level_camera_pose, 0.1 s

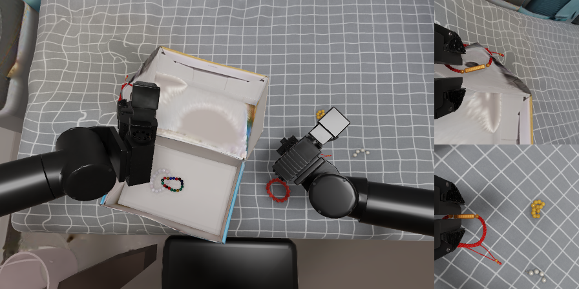R 194 736 132, 25 94 24, 67 1 -74, 6. L -244 630 237, -31 66 68, 91 42 1, 17. Camera 868, -5 98 20, 100 5 0
R548684283525594524567501426006 L439658309469566568591542501017

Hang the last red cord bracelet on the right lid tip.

R539671283528590534572504431000 L442653305470567568591542500019
